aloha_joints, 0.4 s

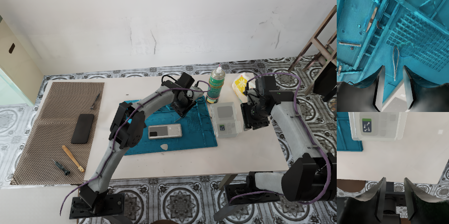R joints -4 70 61 -62 -2 -5, 227 -323 161, 32 1 -95, 4 -100 0, 33. L joints -43 142 125 -48 6 15, 397 -68 40, 22 -35 -91, -85 -52 0, 31. Camera -172 34 906, 56 -3 -83, -8 -100 -1
[-0.750, 2.484, 2.178, -0.845, 0.108, 0.254, 0.36, -0.067, 1.229, 1.073, -1.087, -0.032, -0.093, 0.37]

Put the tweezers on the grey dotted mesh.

[-0.748, 2.522, 2.152, -0.816, 0.122, 0.269, 0.37, -0.067, 1.229, 1.073, -1.087, -0.032, -0.093, 0.38]
